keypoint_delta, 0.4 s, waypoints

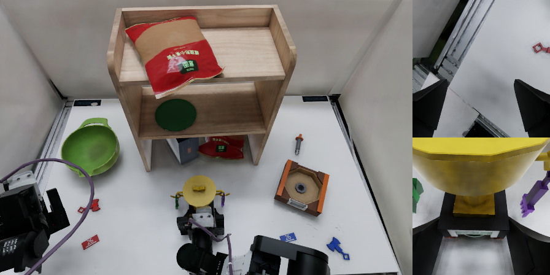R 0 799 265, -4 15 99, 100 -6 5, 78. L -427 676 185, -58 67 46, 78 30 55, 89. Camera 831, 1 83 56, 100 -2 0

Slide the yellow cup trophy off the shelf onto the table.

R502514499543486504463497498 L500500500
